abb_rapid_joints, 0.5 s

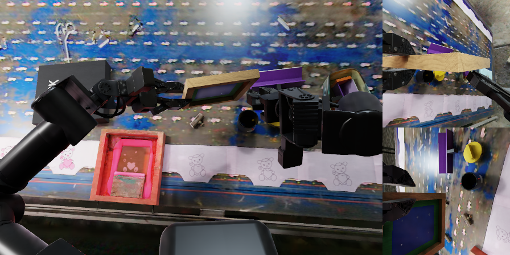R joints -105 -61 97 -128 39 -24 59, 462 -112 310, 58 25 -78, -24 96 13, 23. L joints -53 63 -48 -121 46 39 -39, 466 86 280, 26 -75 -61, -97 -21 -15, 24. Camera 153 -3 1015, 28 9 -95, 4 -100 -8
T_ROB_R: MoveAbsJ [-105.1,-61.4,96.9,-127.6,38.6,-24.4,58.7], vmax, fine, tool0;
T_ROB_R: g_MoveTo 23.5;
T_ROB_L: MoveAbsJ [-53.2,63.4,-48.4,-120.7,45.7,38.6,-38.6], vmax, fine, tool0;
T_ROB_L: g_MoveTo 24.0;

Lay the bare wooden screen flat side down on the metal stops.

T_ROB_R: MoveAbsJ [-101.6,-59.8,95.3,-127.3,40.0,-22.8,58.9], vmax, fine, tool0;
T_ROB_R: g_MoveTo 24.6;
T_ROB_L: g_MoveTo 0.0;
